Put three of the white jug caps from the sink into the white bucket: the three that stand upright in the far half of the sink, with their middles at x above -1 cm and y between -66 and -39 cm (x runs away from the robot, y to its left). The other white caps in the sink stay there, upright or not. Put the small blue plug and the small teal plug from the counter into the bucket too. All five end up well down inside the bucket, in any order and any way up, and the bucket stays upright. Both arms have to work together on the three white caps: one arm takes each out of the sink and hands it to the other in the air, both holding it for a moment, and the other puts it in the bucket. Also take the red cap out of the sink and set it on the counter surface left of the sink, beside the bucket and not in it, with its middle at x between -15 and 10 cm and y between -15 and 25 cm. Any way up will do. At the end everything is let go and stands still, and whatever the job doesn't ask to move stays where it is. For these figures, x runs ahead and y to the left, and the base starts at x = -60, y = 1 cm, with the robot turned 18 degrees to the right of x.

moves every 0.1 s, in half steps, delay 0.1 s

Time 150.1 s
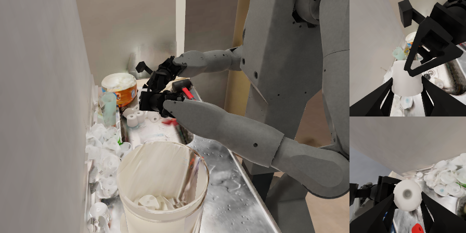C536 R471629460454515412451578539057e585640566 L471632459450540577586534538049e591624362 E500558

hold
hold
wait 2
R511498518 L511486481
R518496537 L524472461
R522506556504502499489 L531462444496498497490
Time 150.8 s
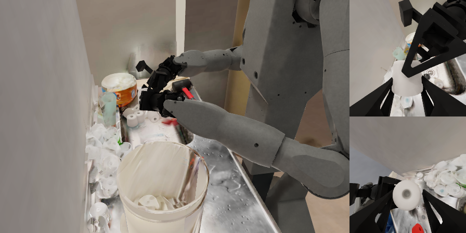C536 R472628461454513412450578538067e586639567 L472630457450539577586534538049e592623361 E500558

R520524564511506498489 L534466441495498493490
R517534570513508496494 L535462443495498495490
R516520539507504497500 L524478465
R509526534508506499500 L528484466495498493490
R499534542512510500500 L533478459494496487490
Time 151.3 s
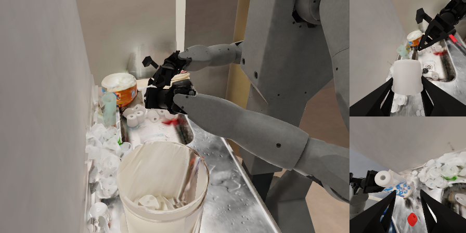C536 R475631474451519415453577544056e594636577 L478621444450544575586533539048e599615350 E500558

R500540553516512499500 L541466446492496487490
R500532538512508498500 L523478457493496495490
R500532536511510498500 L521486459493498493490e520474475
R495536544512512498500 L524486451492496485490e519468473
R496544554516514499500 L530484438491494482490
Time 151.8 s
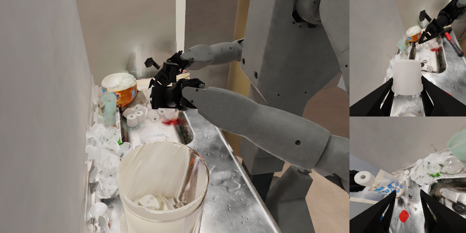C536 R474638484444528422458572555056e598633581 L485616433452552571588526540048e604607342 E500558

R501534535512508498500 L515486454491496491490
R499534534511508498500 L508496451491496491490
R495540544514512498500 L507502444492496487490
R491546555518516499500 L506502426488494484490
R500536536511508498500 L497500441489494490490
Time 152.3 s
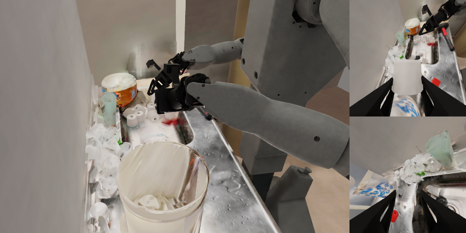C536 R472646494437537432465565567056e601632584 L489613420457562565589518542048e607598335 E500558

R501534533511508498500 L498504447491494491490
R495538546514512498500 L499506441494494487490
R493544556516514499500 L498508425490494484490
R500534536511508498500e517500497 L493502442491494491490
R499534534511508498500e517502495 L494500446491494491490
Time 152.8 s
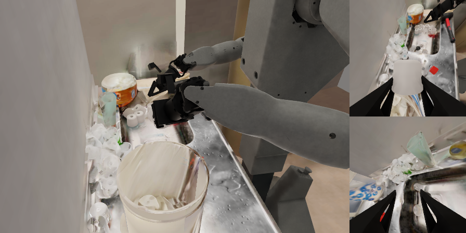C536 R471655505432545442472558577056e605630585 L488615404461572558588512545048e609588330 E500558

R495538542514512498500 L497502441492494487490
R496548550516514499500 L494504420490492486490
R499534534511510498500 L493502442491494493490
R499534534511508498500 L496508449491496491490
R493538541512510498500 L499512443490498486490
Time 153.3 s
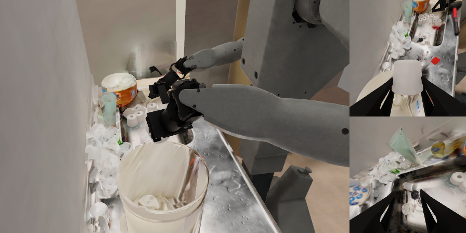C536 R470664514428551453480549585056e607630585 L488616390465579551587507548048e609581326 E500558

R490548553517514497500 L498518425486494484490
R494534536511510498500 L493506444489494492490
R495532530509508497500 L499518457489498492490
R492540537513510496500 L505540456486502488490
R488550549517512495500 L506552446482500485490
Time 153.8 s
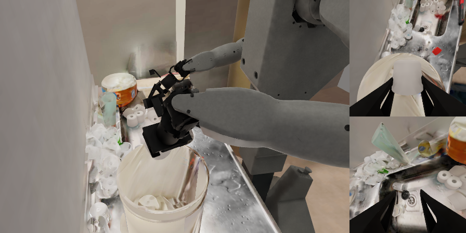C536 R468672524425557465488540591056e607630585 L488621377474587542587502549048e607577325 E500558

R493532529509508497500 L497526465489498494490
R490528525508506499500 L499528478488502496490
R487538532512508498500 L506548477483506491490
R485550544515512494500e489514480 L510568473480506489490
R490530527509508497500e495512481 L504540488491504494490
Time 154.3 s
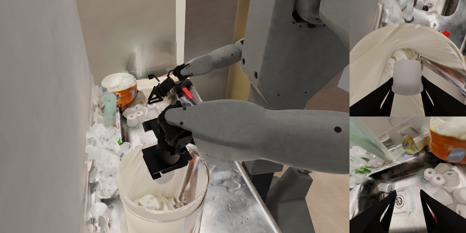C536 R465682534425563478497529596056e606631584 L490633368483594529588501547048e605577325 E500558

R489534520507506495500 L502538490491506494490
R485544534513508494500 L503552480483510493490
R479550543515510494500 L500558472479510495490
R480550539513510494500 L501552484483514493490
R480558535513510492500 L497546479483518493490
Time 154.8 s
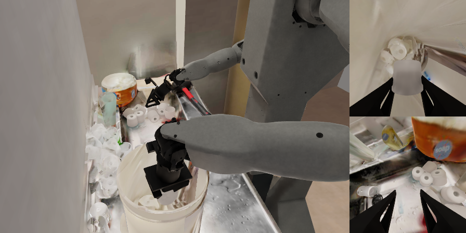C536 R461693543427568491505519598056e602633581 L493647362492598515591501540048e602581327 E500558

R481552533513510492500 L489534478484516498490
R479544529513508494500 L489526482486516498490
R480538523511506496500 L490522484486514498490
R483536520509506495500 L490518486490512498490
R487530516507506495500 L493514493492510497490
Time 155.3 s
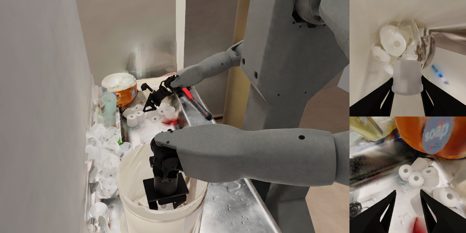C536 R457705552431572504513508599056e595635577 L492656357497600502596503527048e598584328 E500558

R490522511505504497500 L495512493494508499490
R493518507505502497500 L493508495496508501490
R495516507 L495508495496506499490
R495516505502502498500 L495508495496504499490
R495514505504502499500e495508483 L494508499496504499490
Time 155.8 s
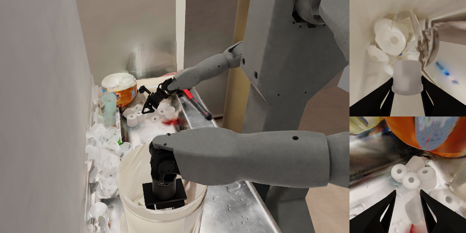C536 R455709555433574509517504599056e592636575 L492659354498600497598503521048e596585329 E500558

R496514501 L496508497496506499490
R496514499501502496500 L498508498496506497490
R497508504 L498504500
R496502501 L496502501
hold
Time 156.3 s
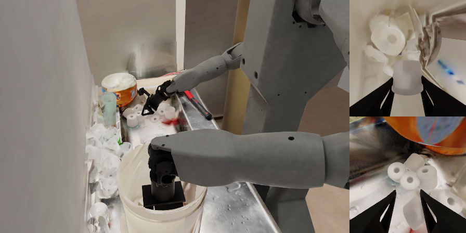C536 R455712556435575510517501598056e590637573 L491660354499600494598502517048e595585330 E500558

hold
hold
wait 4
R496504499 L500504498498502502490
R494510501 L498508498
R493512503 L500512498498504500490
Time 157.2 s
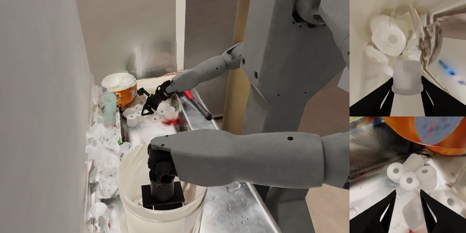C536 R454713556435575511518501598056e590637573 L491661353499600493599502516048e594586330 E500558

R494508501 L500510498
R494510499502500502500 L500512498498502500490
R494512499 L498510498496502501490
R494516497 L500512498496504501490
R496512497 L500510500
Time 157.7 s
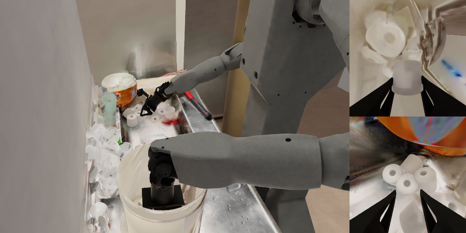C536 R452715558434574512519501598056e588638572 L491663353498600491599503514048e594586330 E500558

R494510499 L500510498
R492510499 L501512496498502500490
R492514499 L501514496496504499490
R494510497 L500510500
R494508497 L500510502498502500490
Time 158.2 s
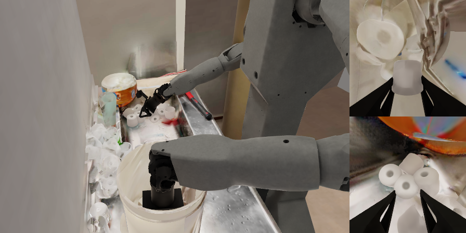C536 R451718559434574512519501598056e585638571 L491666352498599489599503511048e594587331 E500558

R492510497 L498510498498504502490
R490512498 L499514496498504502490
R494506499 L500510498
R492504499 L500510498498502500490
R492506499 L500512498496504499490
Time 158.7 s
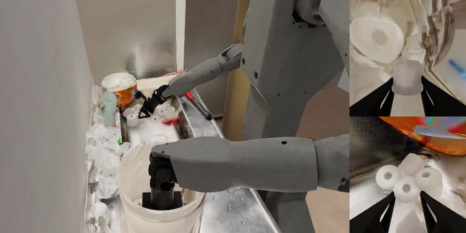C536 R449720559434574512519501598056e583638570 L490668351497599487600504509048e594588331 E500558

R490506498 L500514498
R490504496 L500514500498504500490
R490504496 L498514498496504501490
R490506496 L501516496
R494504497502500500460 L502512500498502500516
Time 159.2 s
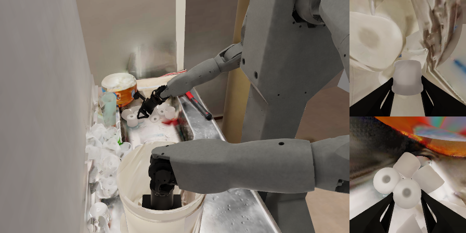C536 R447721560434574512519501598056e581638569 L489670350496599484600505505048e593589332 E500558

R499500496502500500460 L504506503500502500516
R501502492500498500460 L504506503500500498515
R503502494500498500460 L504502501
R502502498500498500460
hold
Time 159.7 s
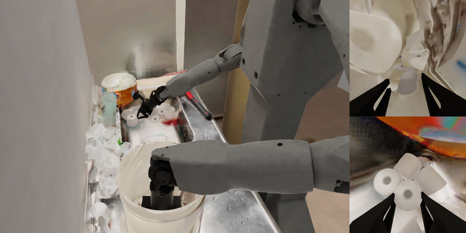C536 R446721559434574512519500598048e580638569 L489671350496599483600505504062e593589332 E500558

hold
hold
hold
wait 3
R504476499500500502490 L501480508508494501500
R509452497499500504490 L504458515514486502500
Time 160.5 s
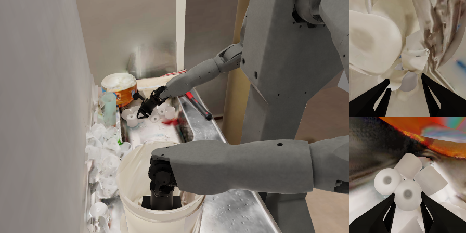C536 R446721559434574512518501598048e581638569 L490671351497599484600504505062e593589332 E500558

R518424491497500508490 L507436519520478503500
R525408494495500507490 L509426520522472503500
R534418463487492508490 L510432526524470504500
R537434435480486509490 L513446530526472504500
R536456429480486509490 L511454530524478504500
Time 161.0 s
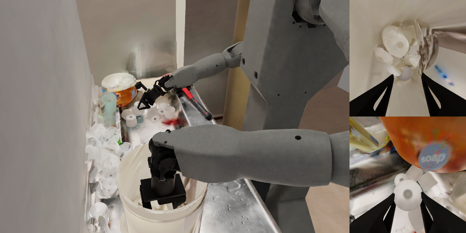C536 R450701552428569504513508599048e591637574 L490655358494600504596504528062e597584329 E500558

R532468436483488507490e542502492 L512458526520482503500
R525472443485490506490e534504489 L504456523517484505500
R524472441485492506490 L499444522519486507500
R522468441485490508490 L497438522519488507500
R522466441485490508490 L497434522519490507500
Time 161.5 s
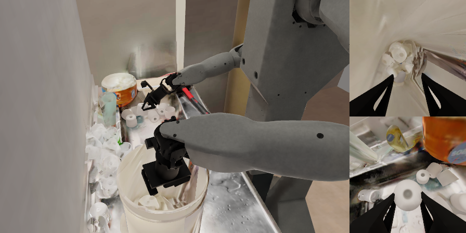C536 R456693536424564486501523597048e599637575 L491642365488597522590501543062e602580326 E500558

R516482464489494504490 L498460512511494506500
R516484462489494502490 L496462514511496506500
R517478454487492504490 L494450523515496508500
R519468442485490508490 L491438533519494511500
R517480458489494504490 L493454517511496508500e510500500
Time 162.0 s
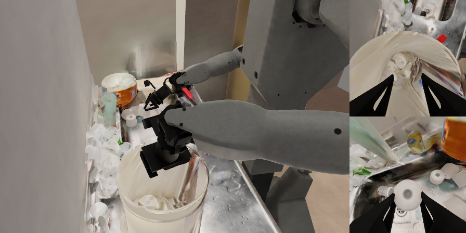C536 R460686524423558473492533594048e603636575 L489628371480591536588501548062e605577325 E500558

R514480462489492502490 L497468530511498508522
R513470454485490504490 L498470552516500513522
R515462444483490505490e512504486 L501466571520504513513
R512476461489494502490e510504485 L503482547513502508500
R510478461490492500490 L500488549508502511500
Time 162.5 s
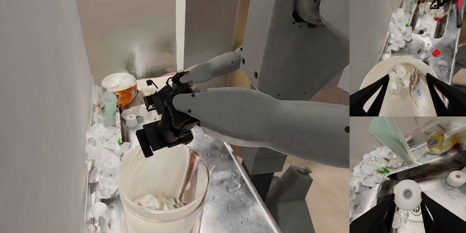C536 R464679511424551460482543588048e605636574 L488618381471584546587503549083e608579326 E500558

R507468455486490502490 L500490563510504516500
R506460446483488503490 L505492582514508514500
R504470464489492502490 L507498560511506510500
R500468464490492500490 L503498557508506511500
R497460455486488500490 L502496565510506514500
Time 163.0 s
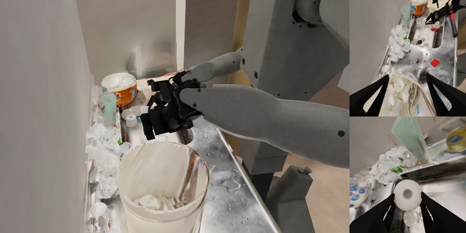C536 R467673501427546449475552582048e605637572 L488616395464576554588509547083e609585328 E500558

R497450445482486501490 L502492579512508516500
R494462463488492502490 L503496559508506511500e498526514
R493464465488492500490 L501496557508506511500
R495458457486488498490 L500494563510506514500
R492450448484486498490 L502492577512506516500
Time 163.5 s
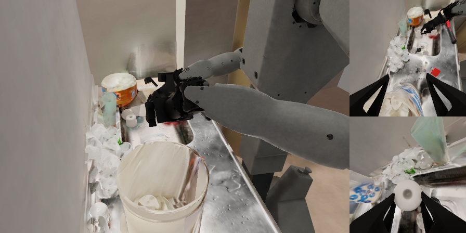C536 R467665490434539436467561572048e601638570 L487614409458567561589516543083e608592332 E500558

R490458464488490500490 L506498562508506511500
R491458466488492500490 L501506559508506511500
R496454461488490500490e484510475 L490506563510504514500
R500446449484488499490e480512471 L486506575512506516500
R496456463488492500490 L495506560511506510500
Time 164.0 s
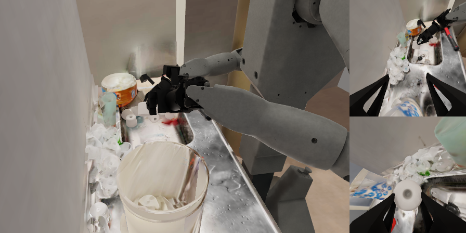C536 R467655479441533426461569561048e596640567 L487615425454557568588523541083e607602338 E500558

R495454467489492502490 L484510548508504511500
R500452464490490500490 L470518548508502515500
R503444456486490500490 L466530559508504513500
R499454467489494502490 L480522548509504507500
R503454468489494502490 L475520541507502507500
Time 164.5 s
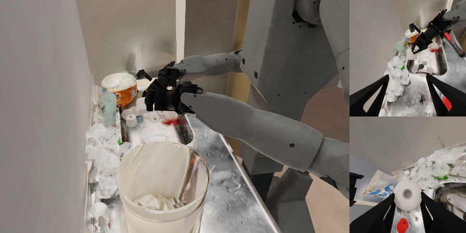C536 R467644470448525419456574551048e592641563 L483621440453548574588529538083e603613348 E500558

R508448463488492500490 L464524539504502511500
R509440459488492502490e477502494 L460530546504502511500
R503454470491494503490e477498504 L478518539505502505500e484534540
R501466484495496503490 L479510529504500503500e485526534
R497474493498500502490 L478510525504500503500
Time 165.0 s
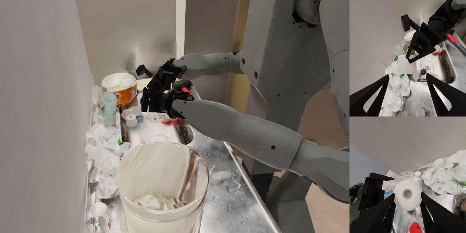C536 R471633460454517413452578540048e589642561 L478628450452542577587533537083e598620356 E500558

R502474488496498499490 L478514525
R502476490e486496510 L484510522502500502500
R497486495e485494516 L487506518
R496494501 L486504514
R495498505 L486504512
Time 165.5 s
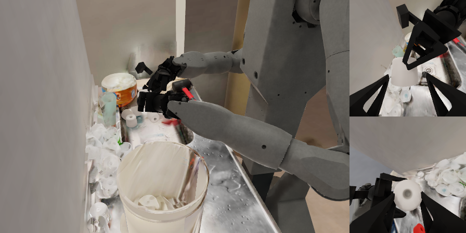C536 R471629458455515412452579538048e586641562 L474630454451541577587533537083e595624361 E500558

R495498505 L490504513
R495498505 L490504513
R495498503e492494515 L490504511
R495498503e491494517 L490502511
R497500504 L491500505502500502460
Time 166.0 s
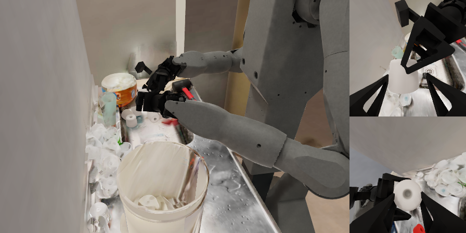C536 R470629459454515412452579538048e586641563 L472632457451541577587533537083e593625363 E500558

L494500501502500502460
R503502496 L496500499500500502460
L503502505500502498460
L503502505500502498460
L505502505500502500460
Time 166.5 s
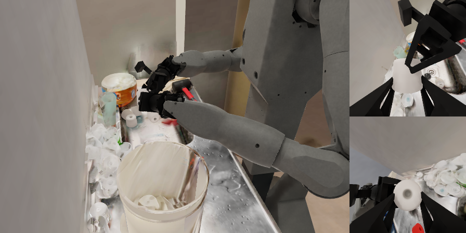C536 R470629459454516412452579539048e585640564 L470632457450540577586535538049e592625364 E500558

L505500505500502500460
L504500503
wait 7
R500500500500500502520
R500500500500500502520
R500500500498500500518
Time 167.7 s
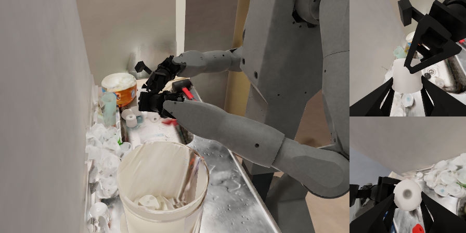C536 R470629459454515412452579539057e585640564 L471632458451540578586534537049e592625364 E500558

L485498490
L486500488
L491500493
L497502495
R510498526 L509486479
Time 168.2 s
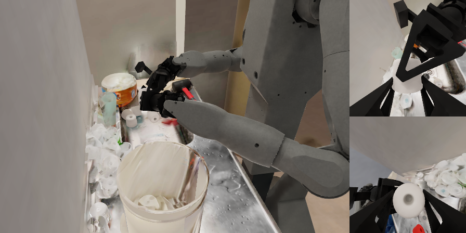C536 R471629459454515412452579538067e586640565 L472632459452540578587534536049e593625363 E500558

R522496550502502500500 L520472461
R522512568509508497505 L533466446496498497490
R517536572513514494500 L536468441495498493490
R509544572515518494500 L536464441495498493490
R505542556515516496500 L539468443493496491490
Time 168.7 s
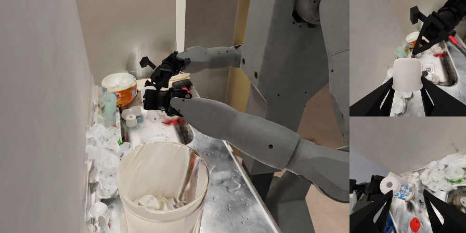C536 R473630472449518416456578544071e592638571 L477624448451541576586533538049e598620356 E500558

R495542546515518496500 L541472444492496489490
R487546545515520494500 L543472444490498486490
R491526529509514497500 L526484466493498493490
R494528525509514497500 L520488461493496491490e518474475
R490538535513518496500 L526486449492496485490
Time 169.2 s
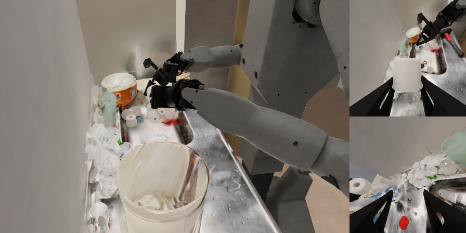C536 R471639483438529427465573559071e599637574 L484616435451550572587528540049e604610345 E500558

R488548541515520494500 L532482436489496482490
R492530527509512497500 L515488454489496492490
R492528527509512497500 L509496455491496491490
R488536537513518496500 L511502445492496485490
R485544544515522496500 L510504425489494482490
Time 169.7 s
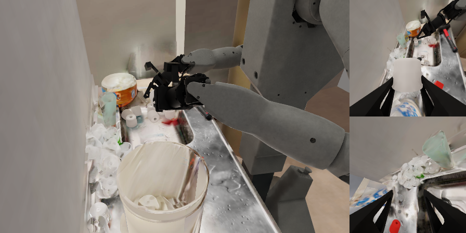C536 R468647490430538439476567570071e602637573 L488613424455559567589521541049e607603339 E500558

R494530523507512497500 L499500443491494491490
R494530525509512495500 L500506449491494491490
R488536539513518496500 L501508443492496487490
R485542544515522496500e515510472 L500510425489494482490
R494530525509514497500e512508478 L495506443491494491490
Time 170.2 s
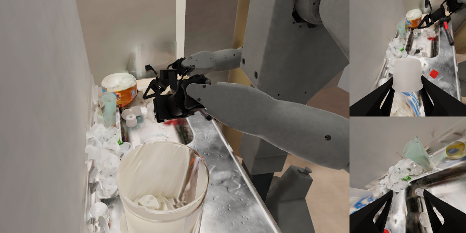C536 R464655500423545455489559580071e604638570 L489615409460569560589513544049e609594333 E500558

R497532522507514495500 L494498446493494493490
R491536533511518496500 L499504441492496487490
R485546544515520494500 L496508422489494482490
R490528523509512497500 L491500444491494491490
R490528525509512497500 L494502448491496493490
